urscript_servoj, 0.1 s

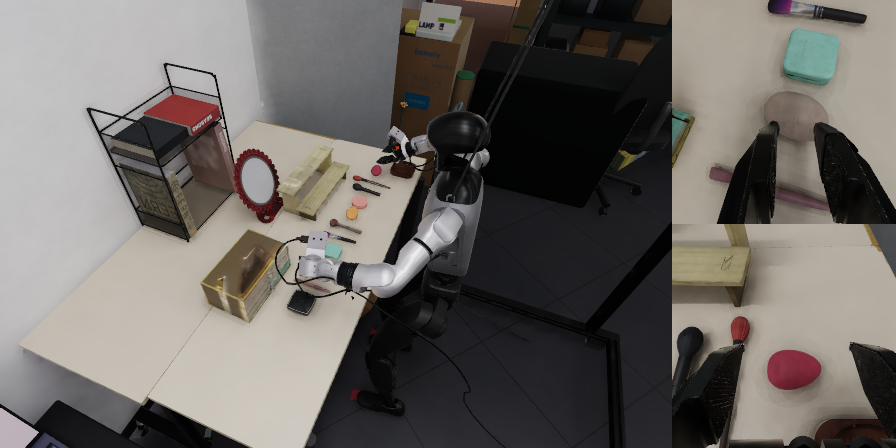R joints 14 -61 -24 -9 62 34 8, 287 -349 89, 86 0 -52, -1 -100 -1, 70. L joints -47 68 -42 24 -34 5 -72, 306 190 67, 16 -69 -71, -97 -24 1, 23. Camera -14 859 974, 26 -65 -71, -93 -37 0
servoj([0.2450, -1.0570, -0.4212, -0.1613, 1.0776, 0.6000, 0.1395]) # right
rq_move(37) # right
servoj([-0.8155, 1.1909, -0.7320, 0.4236, -0.5949, 0.0816, -1.2608]) # left
rq_move(182) # left

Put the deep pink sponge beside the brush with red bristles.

halt
